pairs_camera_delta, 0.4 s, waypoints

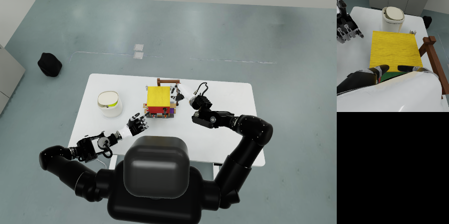R 17 -92 1042, -78 14 61, 7 -95 30, 15, tips -25 139 199, -33 172 214, -39 127 163, -60 130 156, -82 134 150. L -133 9 1020, 47 -79 -39, 54 -9 83, 77, tips 27 98 188, 26 205 194, 37 127 148, 58 132 141, 79 136 135. Camera 1099, -1 -47 -88

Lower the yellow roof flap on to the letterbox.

R: position x=+15 y=+10 z=-16 rotation rx=-0.1 ry=-0.1 rz=+0.4 grip=+65 thumb thumb_x=-1 thumb_y=-19 thumb_z=+7 index index_x=+4 index_y=+30 index_z=-6 ring ring_x=+0 ring_y=+0 ring_z=+0 | L: position x=-14 y=+7 z=-2 rotation rx=+0.0 ry=+0.5 rz=-0.3 grip=+4 thumb thumb_x=+0 thumb_y=+0 thumb_z=+0 index index_x=+0 index_y=-1 index_z=+0
